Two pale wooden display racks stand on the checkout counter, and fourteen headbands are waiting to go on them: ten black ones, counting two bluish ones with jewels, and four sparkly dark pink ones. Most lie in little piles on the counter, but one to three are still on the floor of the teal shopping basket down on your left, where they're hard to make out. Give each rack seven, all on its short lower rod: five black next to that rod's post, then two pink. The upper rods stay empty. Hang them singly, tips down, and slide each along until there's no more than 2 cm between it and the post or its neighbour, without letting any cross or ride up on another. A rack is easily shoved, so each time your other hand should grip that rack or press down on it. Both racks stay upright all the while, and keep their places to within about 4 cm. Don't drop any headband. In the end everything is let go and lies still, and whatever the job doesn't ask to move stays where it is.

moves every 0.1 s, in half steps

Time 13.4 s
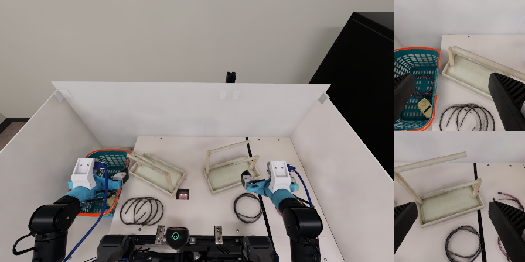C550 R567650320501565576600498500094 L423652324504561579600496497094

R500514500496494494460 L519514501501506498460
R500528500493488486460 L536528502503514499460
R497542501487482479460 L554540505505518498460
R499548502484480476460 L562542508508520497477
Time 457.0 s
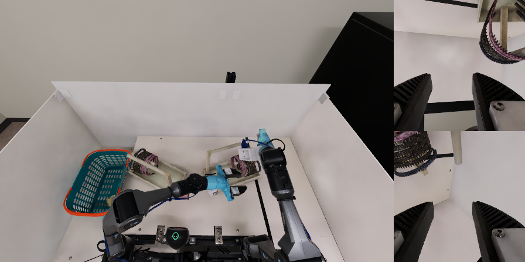C550 R576650355530567568484433573050 L559688328589541519478503597050

R517460468519506508500 L504468484504508495500
R511468479517504507500 L504476491502506494500
R509470484515502506500 L503474493502506494500
R507474488514502503500 L503474493502506494500
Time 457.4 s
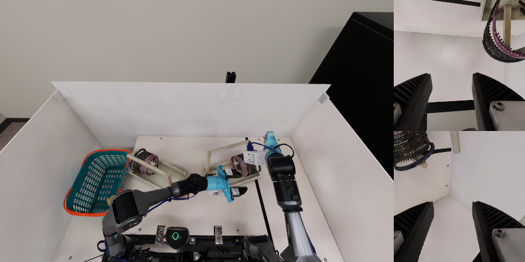C550 R579646350531564571488429569050 L560687327590540518480502598050

R504474491512500503500 L502476494502504494500
R504476491512500503500 L501482498
R504474491512500503500 L500490500
R504474491512500503500
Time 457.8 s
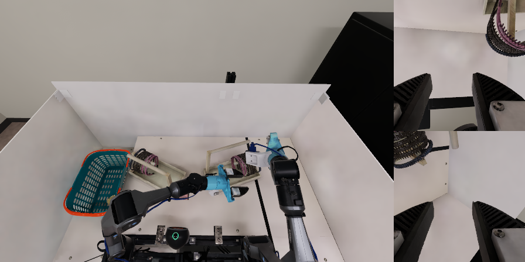C550 R581645348531562572489427568050 L560685326591538517482501598050

R502478496512500503500
R498482499510500502500
R497486501508498501500
R497486503507498503500
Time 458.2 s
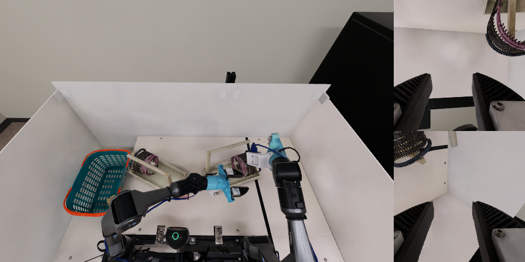C550 R581644347531561573490426567050 L560685326591538516482501598050

R497484503508498501500
R495484502508498501500
R497486503506500500500
R497492501
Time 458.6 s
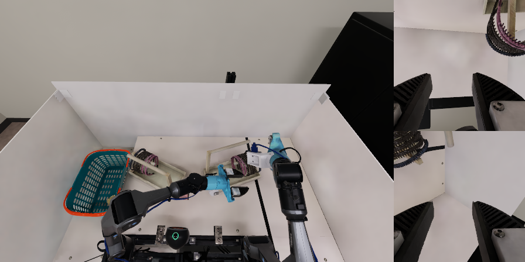C550 R581643347531560574490424565050 L560684326591538516482501598050

R499496502
R502496501
R502496501
hold
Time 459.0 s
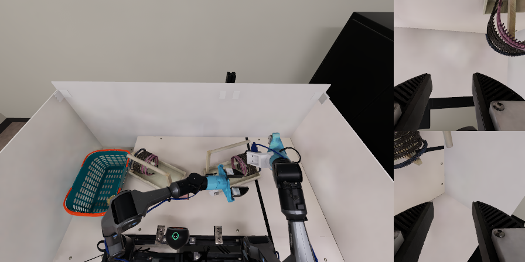C550 R581642348531559574490424564050 L560684326591538517482501598050

hold
hold
hold
hold
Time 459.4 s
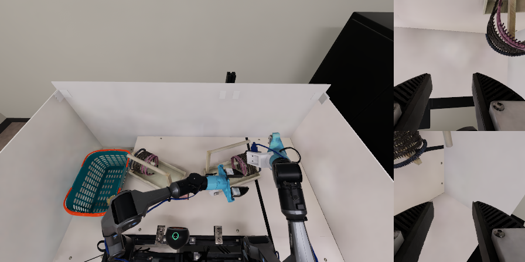C550 R581642348531559575490424564050 L560684326591538517482501598050

hold
hold
hold
hold
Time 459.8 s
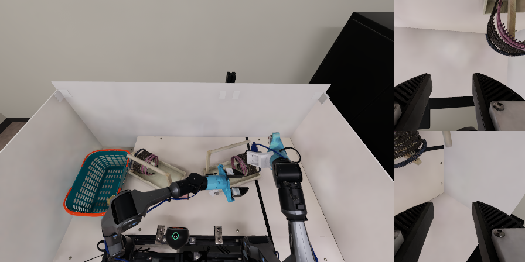C550 R581642348531559575490424564050 L560684326591538517482501598050

hold
hold
hold
hold
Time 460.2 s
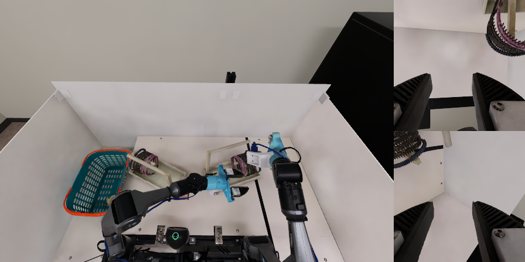C550 R581642348531559575490424564050 L560684326591538517482501598050

hold
hold
hold
hold
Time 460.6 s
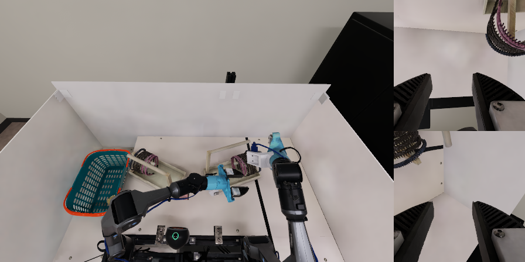C550 R581642348531559575490424564050 L560684326591538517482501598050

done
